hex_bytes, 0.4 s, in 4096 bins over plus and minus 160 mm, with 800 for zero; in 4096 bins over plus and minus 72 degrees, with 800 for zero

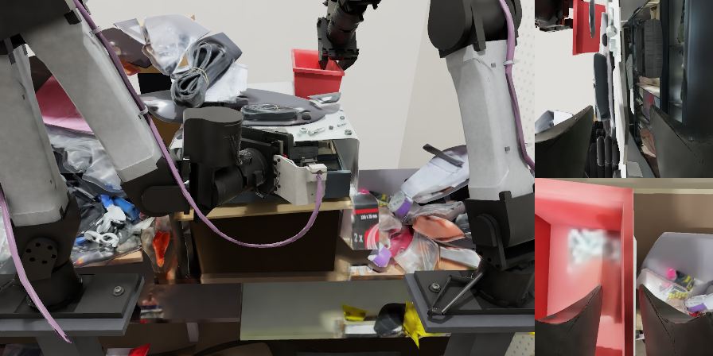R 146 231 909, -8 68 73, 100 6 6, 34. L 2 281 590, 61 10 79, 0 99 -13, 53. Camera 1584, -1 50 87, 100 1 0

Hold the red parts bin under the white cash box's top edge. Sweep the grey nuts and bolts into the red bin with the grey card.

7FB7E37FF8008008009C98097FD7FF8047FC7FC66C
